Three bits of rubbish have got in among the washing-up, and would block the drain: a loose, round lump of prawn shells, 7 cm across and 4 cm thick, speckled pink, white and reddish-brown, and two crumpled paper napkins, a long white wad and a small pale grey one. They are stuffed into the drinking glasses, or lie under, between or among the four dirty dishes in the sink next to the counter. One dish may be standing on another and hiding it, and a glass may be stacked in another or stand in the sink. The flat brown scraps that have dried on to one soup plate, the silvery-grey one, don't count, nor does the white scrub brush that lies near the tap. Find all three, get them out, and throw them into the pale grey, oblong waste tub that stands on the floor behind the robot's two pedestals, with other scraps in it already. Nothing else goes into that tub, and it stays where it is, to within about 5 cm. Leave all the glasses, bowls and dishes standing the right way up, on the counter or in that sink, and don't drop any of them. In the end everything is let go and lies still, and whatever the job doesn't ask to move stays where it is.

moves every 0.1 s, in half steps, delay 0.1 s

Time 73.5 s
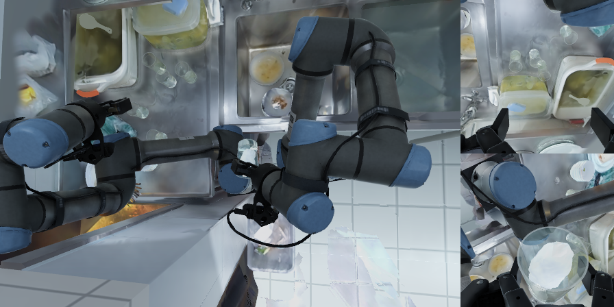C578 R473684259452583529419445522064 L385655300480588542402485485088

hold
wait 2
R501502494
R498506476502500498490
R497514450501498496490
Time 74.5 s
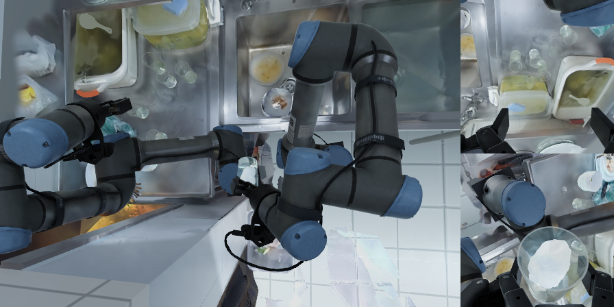C578 R473689243455585529417449521064 L385655300480588542402485485088

R497578343504496487490
R498596335502496486490
R499616332502494486490
R501634332502494484490
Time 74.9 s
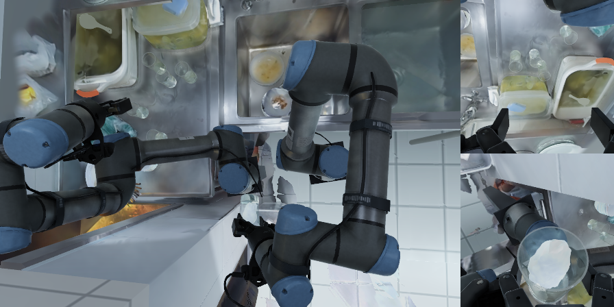C578 R472703214461588529412455518064 L385655300480588542402485485088

R504652334504494483490
R507670341504494483490
R511686355504494483490
R517698370503494481490
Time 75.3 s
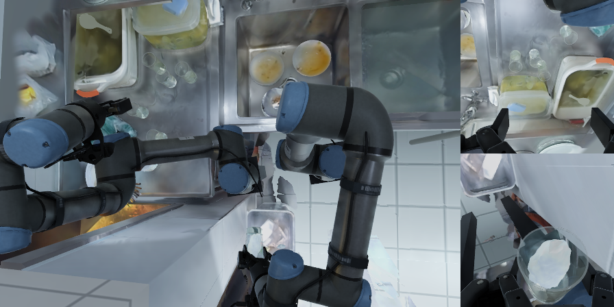C578 R472732184470591529408465514064 L385655300480588542402485485088

R520706388503494481490
R524712405501492482490
R528714427501492482490
R531712447501494482490
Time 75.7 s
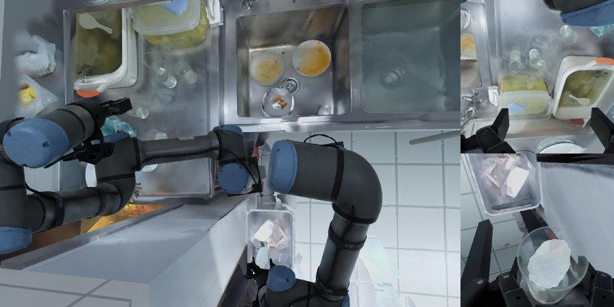C578 R476770164480594528403476510064 L385655300480588542402485485088

R533706467502494484490
R534696483502494484490
R536684499502494484490
R536670511502494486490
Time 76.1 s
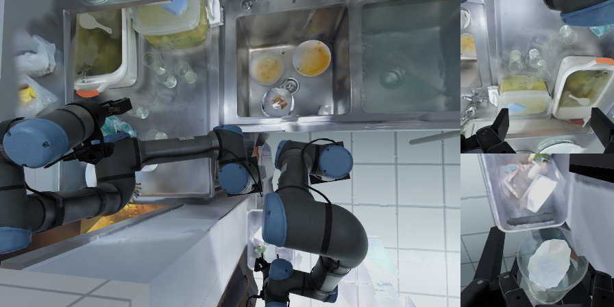C578 R482807157489595528401487506064 L385655300480588542402485485088

R533652521500496488490
R532636528500496488490
R531616530500496488490
R527596530501496490490
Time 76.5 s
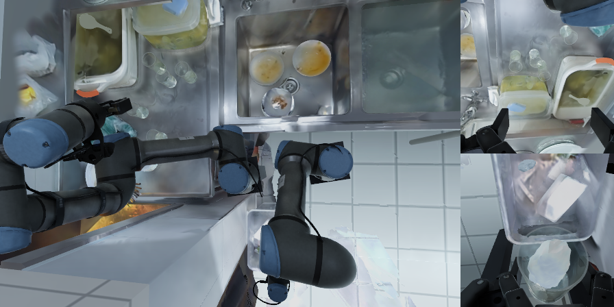C578 R488835161496596528400495504064 L385655300480588542402485485088

R520574527501498494490
R515554522501498496490
R510532515
R507514507
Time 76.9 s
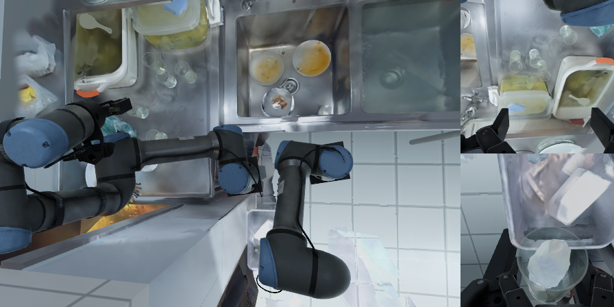C578 R491848165500596528400499502064 L385655300480588542402485485088

R502504502
hold
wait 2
R502502502514500498490
R500500502530500498490
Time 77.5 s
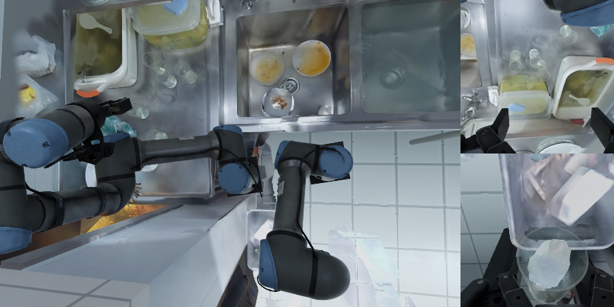C578 R492849166500596529400499502064 L385655300480588542402485485088

R500500502540500498490
R500498502540500500490
R501500504540500500490
R501498504540500500490
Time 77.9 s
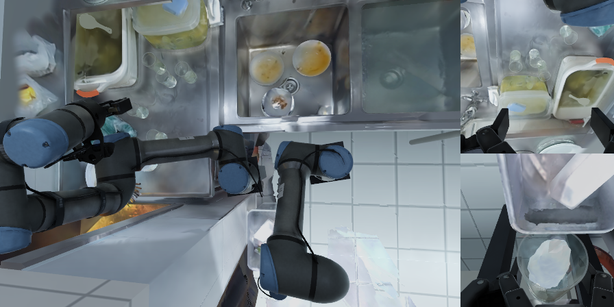C578 R492848166501586551400500502064 L385655300480588542402485485088

R501500504540500500490
R502498502540500500490
R500498502540500498490
R500498502540500498490
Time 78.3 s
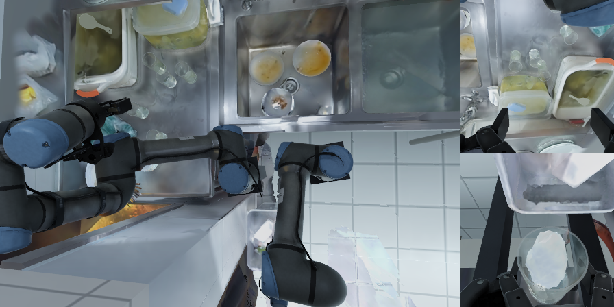C578 R492848167501570572400500502064 L385655300480588542402485485088

R500498502540500500490
R500498502540500500490
R500498502540500500490
R501498504540500498490
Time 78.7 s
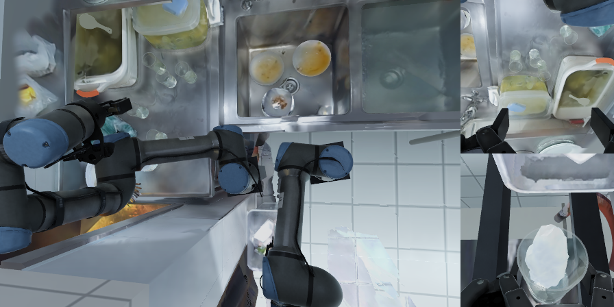C578 R492847167502549587400500502064 L385655300480588542402485485088

R500498502540498500490
R500498502540498498490
R500500500526500500490
R500500502512500500490
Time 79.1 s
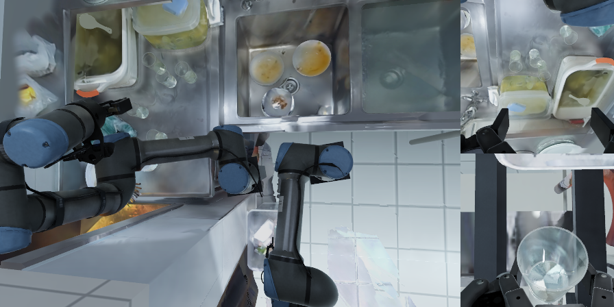C578 R492847167501526597400500501064 L385655300480588542402485485088

hold
hold
hold
hold
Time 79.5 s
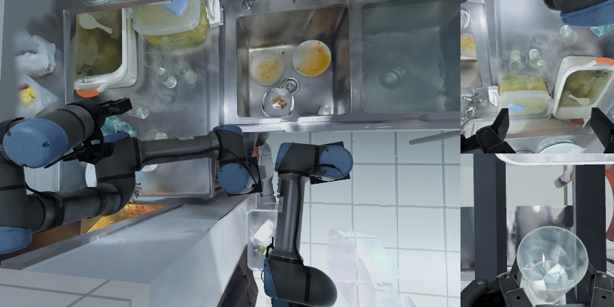C578 R492847167502523597400500502064 L385655300480588542402485485088

hold
R507456519488506500490
R512414541478512501490
R514378553470516500490
R512380551470516502490
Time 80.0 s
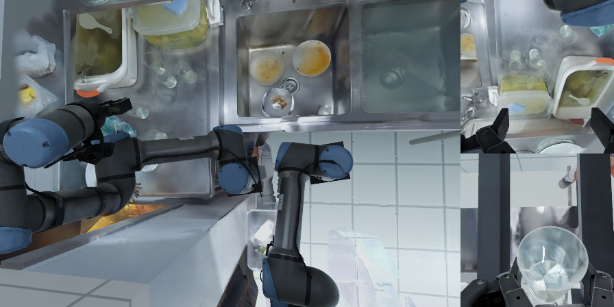C578 R493838172506531595400500506064 L385655300480588542402485485088

R512380553468514503490
R512382555468514503490
R512382557468514501490
R512384557468514501490
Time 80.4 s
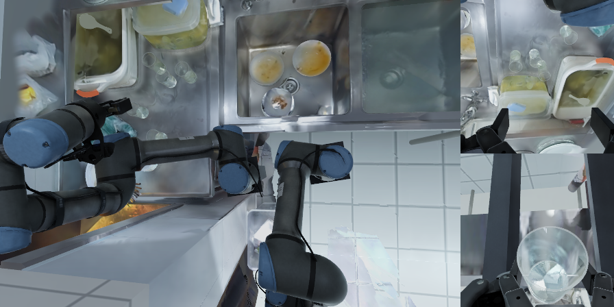C578 R496816182513549586401501515064 L385655300480588542402485485088

R511384559468514503490
R511384561468514503490
R509386563466514505490
R509388563466514503490
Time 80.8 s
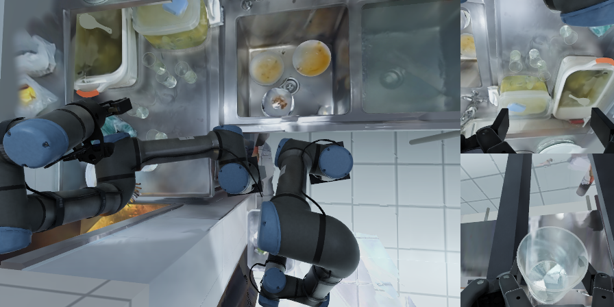C578 R498795194520565573403503523064 L385655300480588542402485485088

R508390566466512505490
R508390568466512505490
R505392574464512505490
R503392576464512505490
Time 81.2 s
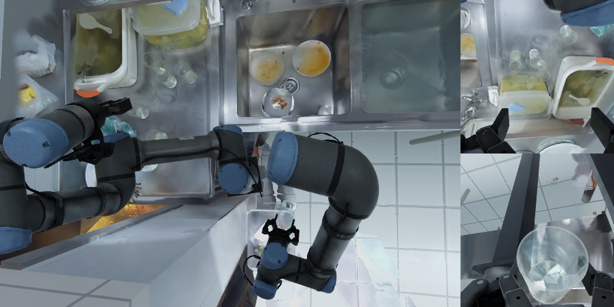C578 R500774206522580556405506530064 L385655300480588542402485485088

R500396581464512505490
R498398581465512507490
R493404586465512509490
R491406588465512511490
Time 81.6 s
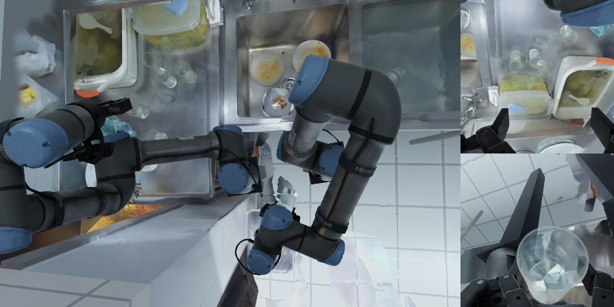C578 R500755221522591535407510535064 L385655300480588542402485485088

R484412595466512513490
R478416598466512513490
R468420598468512517490
R464422598470512519490
